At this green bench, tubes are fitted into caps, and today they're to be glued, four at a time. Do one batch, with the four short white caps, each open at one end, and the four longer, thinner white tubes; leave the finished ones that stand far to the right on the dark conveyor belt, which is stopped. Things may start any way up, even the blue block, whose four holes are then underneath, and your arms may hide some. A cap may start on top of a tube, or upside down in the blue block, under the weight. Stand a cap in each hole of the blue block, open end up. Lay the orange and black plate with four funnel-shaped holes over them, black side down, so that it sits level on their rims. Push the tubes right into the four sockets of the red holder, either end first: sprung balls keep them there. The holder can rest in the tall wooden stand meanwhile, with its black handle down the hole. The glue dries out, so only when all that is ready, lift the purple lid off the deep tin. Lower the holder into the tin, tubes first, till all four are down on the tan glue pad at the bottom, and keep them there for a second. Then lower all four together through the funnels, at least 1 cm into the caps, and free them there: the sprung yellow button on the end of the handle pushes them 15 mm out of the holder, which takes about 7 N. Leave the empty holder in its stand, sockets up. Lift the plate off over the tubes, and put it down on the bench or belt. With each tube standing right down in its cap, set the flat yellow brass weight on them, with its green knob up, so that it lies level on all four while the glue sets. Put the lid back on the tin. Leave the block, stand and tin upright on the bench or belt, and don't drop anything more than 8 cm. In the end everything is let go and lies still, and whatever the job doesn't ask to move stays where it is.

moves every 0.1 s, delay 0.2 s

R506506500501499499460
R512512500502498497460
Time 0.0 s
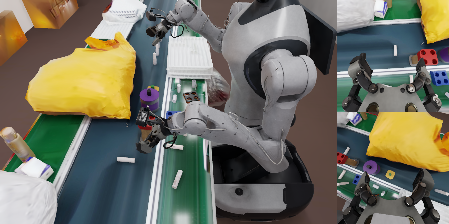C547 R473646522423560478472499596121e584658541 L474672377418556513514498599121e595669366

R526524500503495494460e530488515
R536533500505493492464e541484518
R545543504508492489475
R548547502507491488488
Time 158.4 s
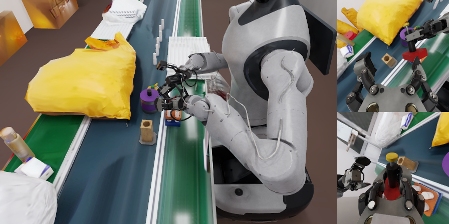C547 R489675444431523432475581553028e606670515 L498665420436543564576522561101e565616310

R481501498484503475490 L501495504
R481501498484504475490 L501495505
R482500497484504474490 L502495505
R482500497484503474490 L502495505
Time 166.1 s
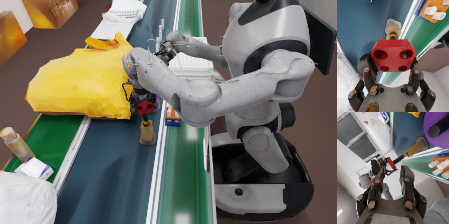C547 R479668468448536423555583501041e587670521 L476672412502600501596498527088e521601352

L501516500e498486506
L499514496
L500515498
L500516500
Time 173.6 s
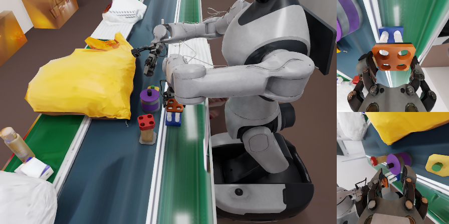C547 R468688499465566434509573568051e569643553 L511697445502600500599498489093e517604375

R510531518522483512500 L504457462501505501490
R511531518522483512500 L505468454500505501490
R512531517522483512500 L506492449499505501490
R512532518522483512500 L506511451500505501490
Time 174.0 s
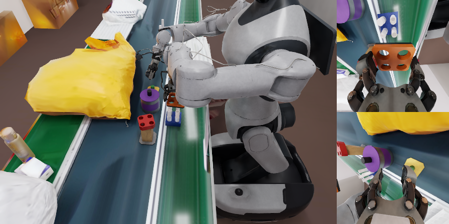C547 R472700506465579449477545586051e571639555 L512679432501600501598499482093e519593360

R513531516521484510500 L508534457500504500490
R512528514519485509500 L508547465500504499490
R509520509513489507500 L508557474499505498490
R508515506509493504500 L506561480499505499490
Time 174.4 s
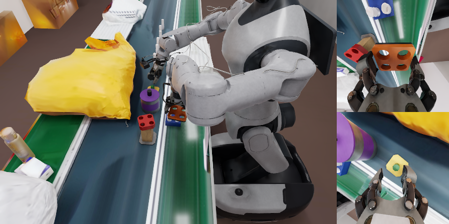C547 R475712513461586467452511587051e573637557 L514686415499600502597501475093e524594345

R504507503504497502500 L505563484499504499490
R502503500 L506564487499504499490
L505556490499504499490e504538504
L505549492499503499490e506535504
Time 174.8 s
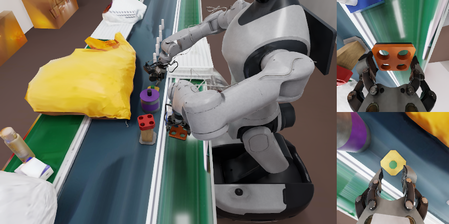C547 R477716515458587473444499583051e574637558 L515710407499600501595501468093e525606343

L503533497
L502520498
L500509500
L500504499
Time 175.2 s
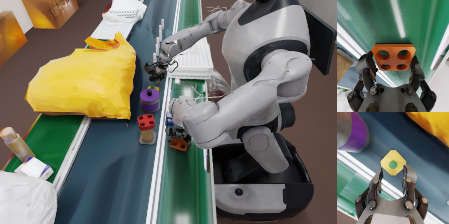C547 R477716515458587473444499583051e574637558 L516727405500600501593500464093e527617345

L499501500
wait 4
L500501500
L500503500500501500490
L500504500
L500504500
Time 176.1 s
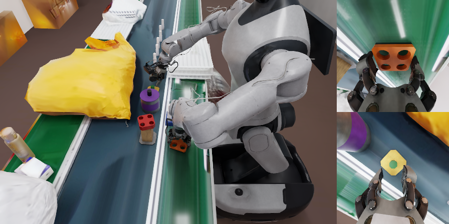C547 R477716515458587473444499583051e574637558 L516728405500600501593500464093e527618345

L500502500
hold
hold
hold
